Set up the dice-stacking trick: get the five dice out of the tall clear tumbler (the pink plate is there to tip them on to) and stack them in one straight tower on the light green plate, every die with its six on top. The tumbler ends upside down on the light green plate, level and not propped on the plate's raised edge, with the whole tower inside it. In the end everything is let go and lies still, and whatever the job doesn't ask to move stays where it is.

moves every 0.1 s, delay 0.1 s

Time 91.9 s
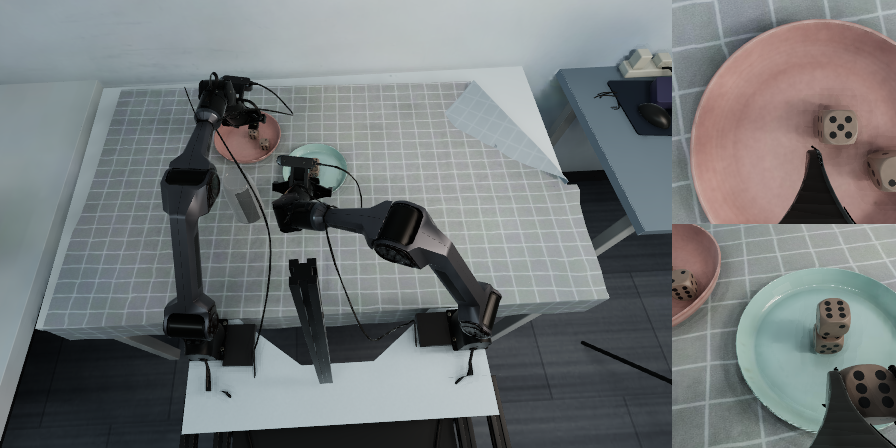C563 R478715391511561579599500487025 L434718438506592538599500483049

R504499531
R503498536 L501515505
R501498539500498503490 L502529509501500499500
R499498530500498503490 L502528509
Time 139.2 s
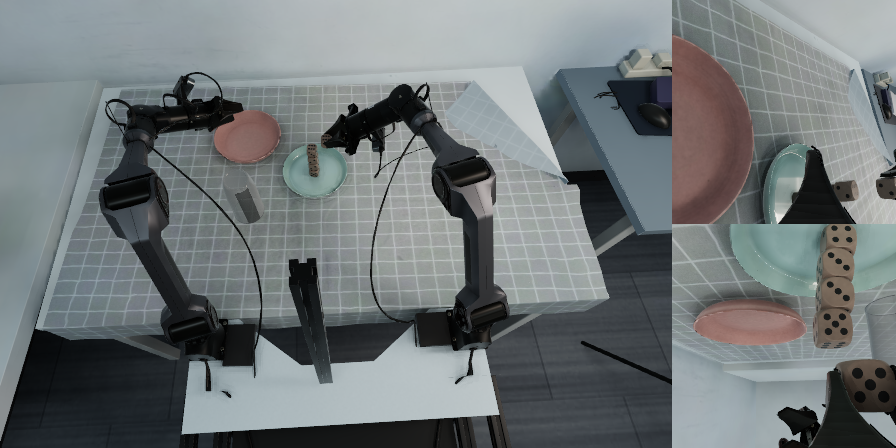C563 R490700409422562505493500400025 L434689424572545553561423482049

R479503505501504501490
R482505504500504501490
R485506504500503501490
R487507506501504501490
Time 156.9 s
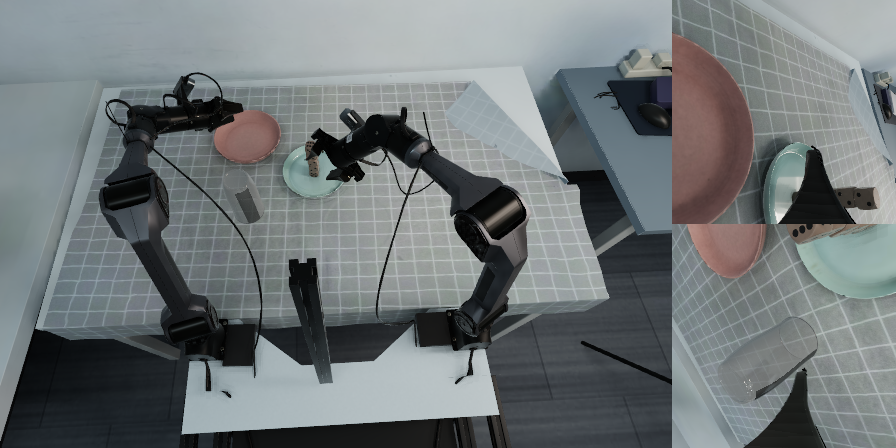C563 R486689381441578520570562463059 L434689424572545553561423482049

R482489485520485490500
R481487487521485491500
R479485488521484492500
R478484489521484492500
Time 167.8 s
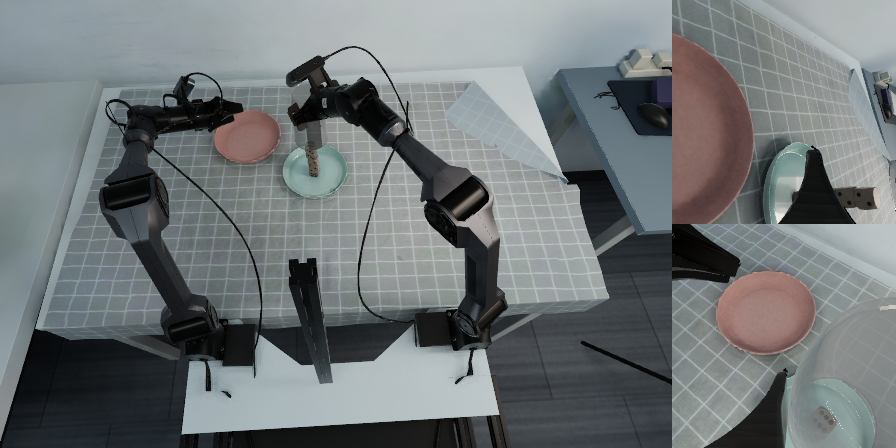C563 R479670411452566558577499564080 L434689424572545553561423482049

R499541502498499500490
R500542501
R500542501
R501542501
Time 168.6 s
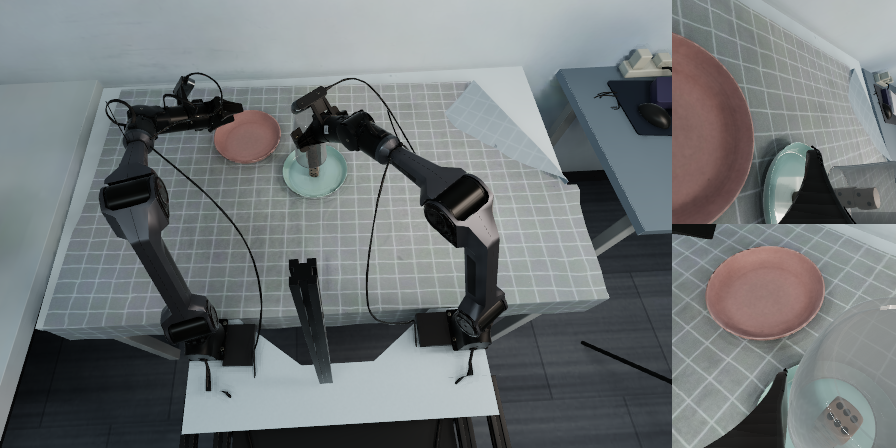C563 R478691411450564558577502564080 L434689424572545553561423482049

R501548500498500498490
R501544500498500498490
R501540499
R501532499498499497490
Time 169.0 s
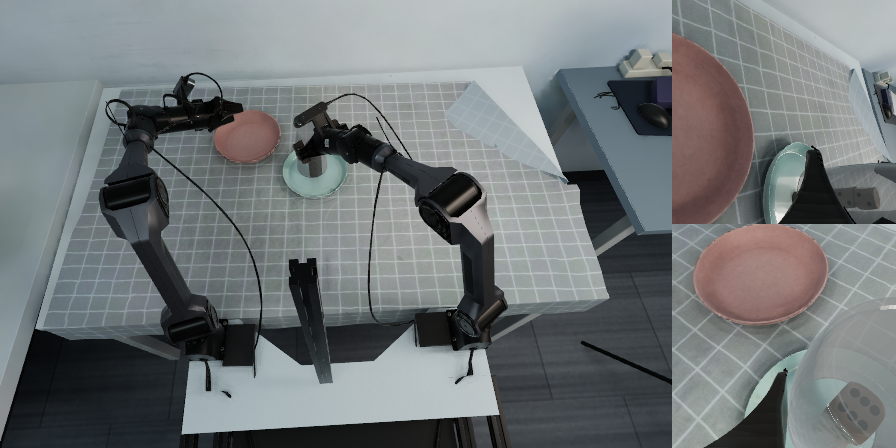C563 R478702411451565558577502563080 L434689424572545553561423482049

R502527498499499497490
R502520498
R502516498
R502515497498500498490
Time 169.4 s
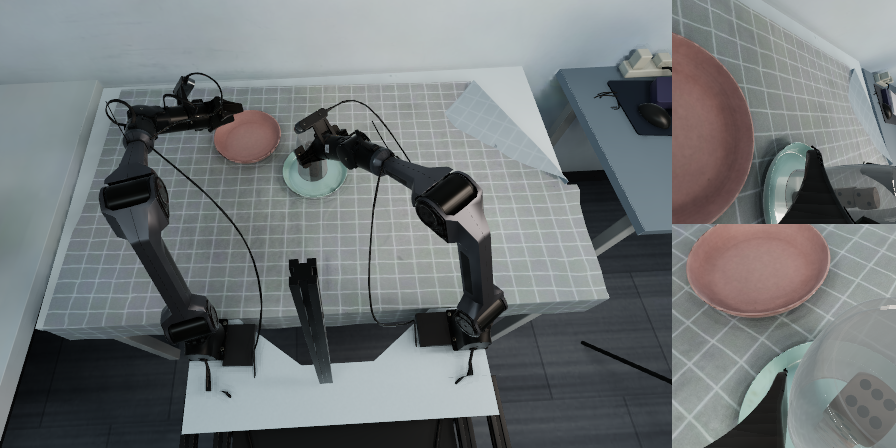C563 R478706412451564558577502563080 L434689424572545553561423482049

R502514497498500498490
R502514497498500498509
R502514497498499497500
R501512497498499497500
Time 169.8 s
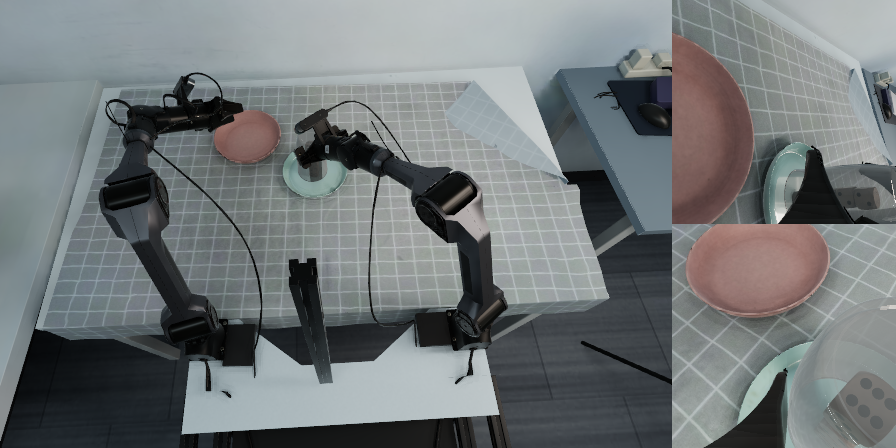C563 R478707412451564558578502563080 L434689424572545553561423482049

R501508498
R501505498
R501502498499499499520
R500502499500499499520
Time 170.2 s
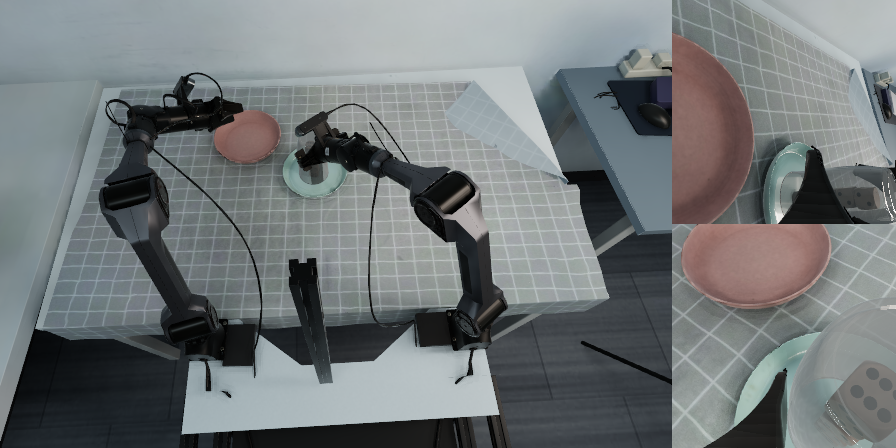C563 R479709411451566558577502563084 L434689424572545553561423482049

R500502499499500500511
hold
hold
hold
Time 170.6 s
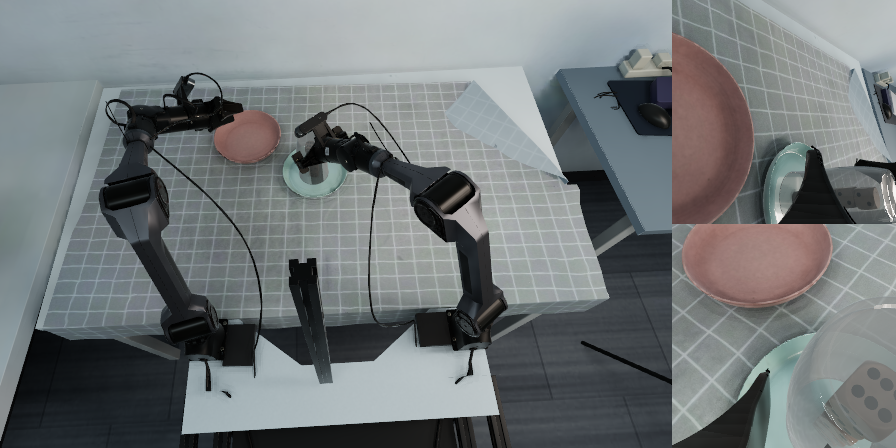C563 R479709411451566558577501564099 L434689424572545553561423482049

R505493494
R509485489
R515472481
R519460477
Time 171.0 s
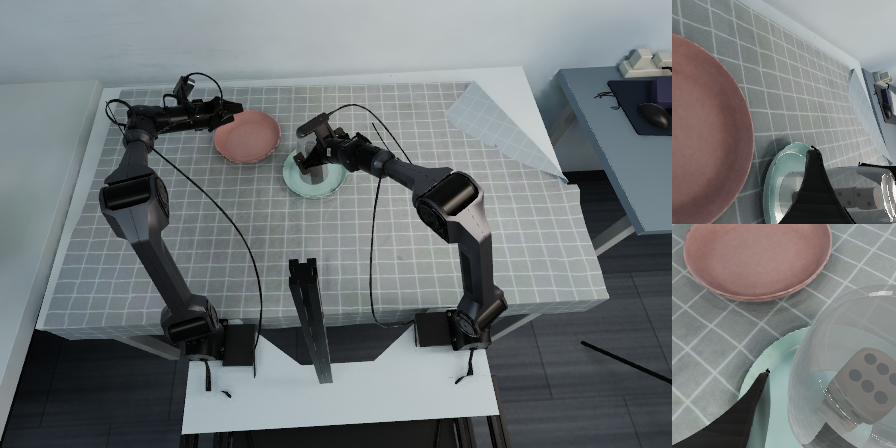C563 R480708409452567557577501564099 L434689424572545553561423482049

R522454474
R523453472
R524455472
R524456472
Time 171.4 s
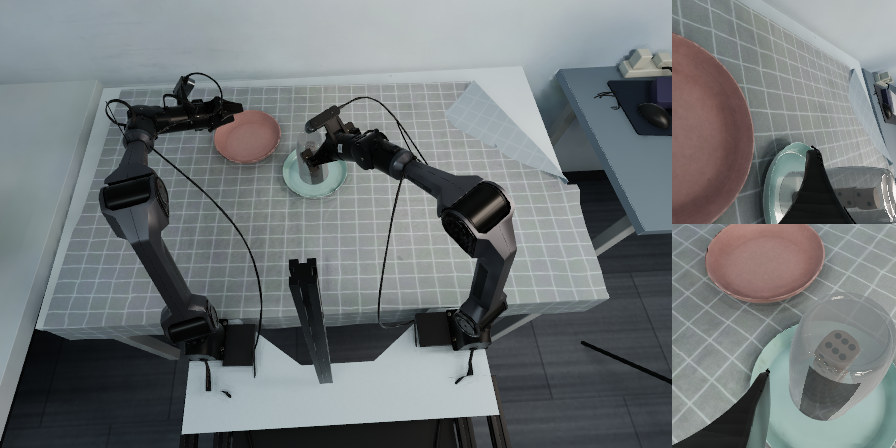C563 R487693401451566557577502564099 L434689424572545553561423482049

R517471481
R510485491
R505496498
R504500499
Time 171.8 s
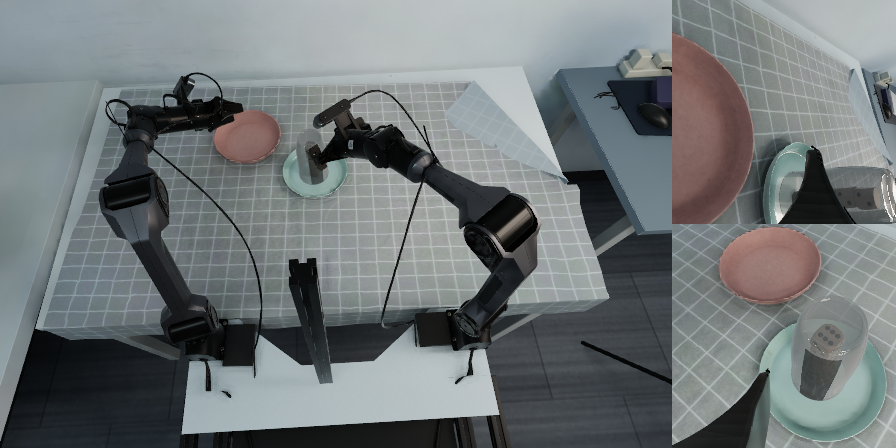C563 R491684395450566557577503564099 L434689424572545553561423482049

R504500500
R503499500
R503498501
R502497501
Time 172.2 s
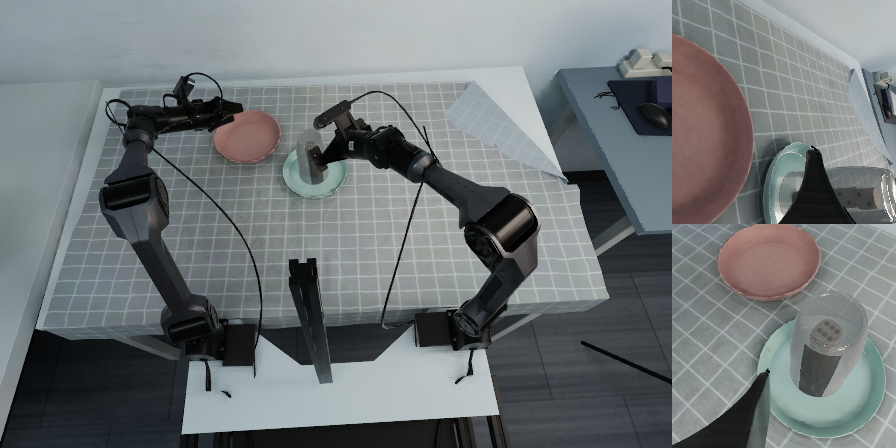C563 R491684395451566557577502564099 L434689424572545553561423482049

R501498501
hold
hold
hold
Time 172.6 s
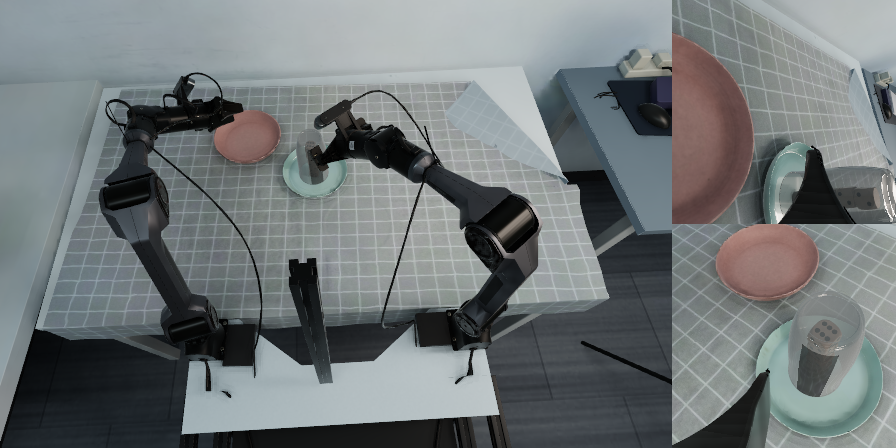C563 R492684395451566557577502564099 L434689424572545553561423482049

hold
hold
hold
hold
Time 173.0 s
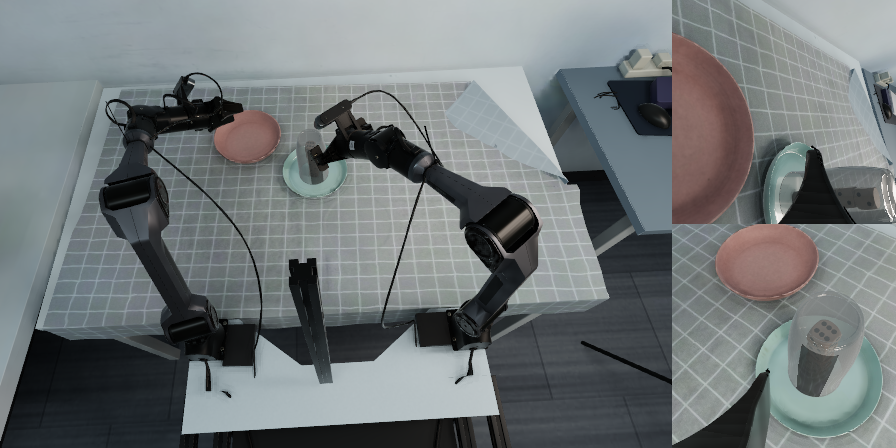C563 R492684395451566557577502564099 L434689424572545553561423482049

hold
hold
hold
hold
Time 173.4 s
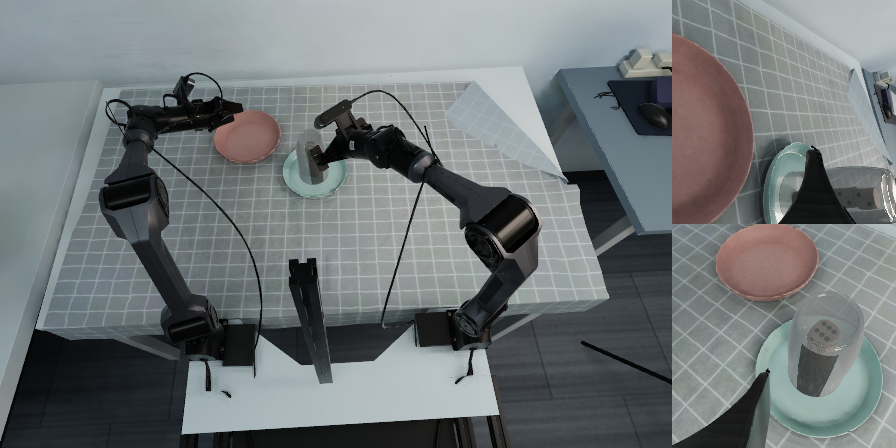C563 R492684395451566557577502564099 L434689424572545553561423482049

hold
hold
hold
hold
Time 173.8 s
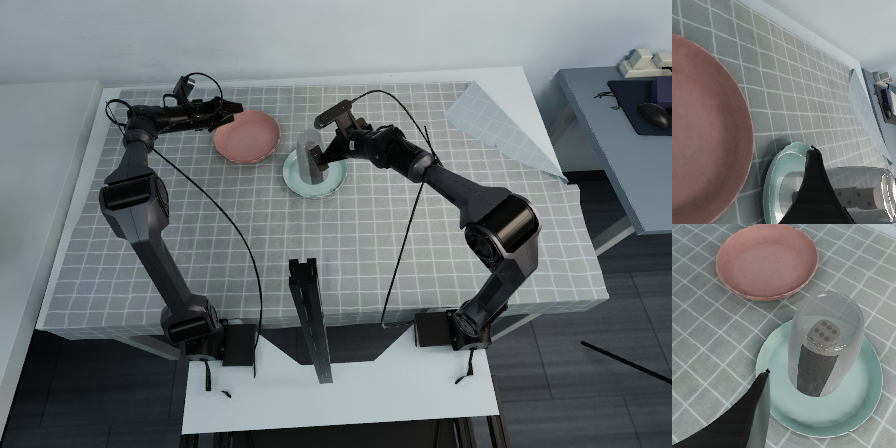C563 R492684395451566557577502564099 L434689424572545553561423482049

done
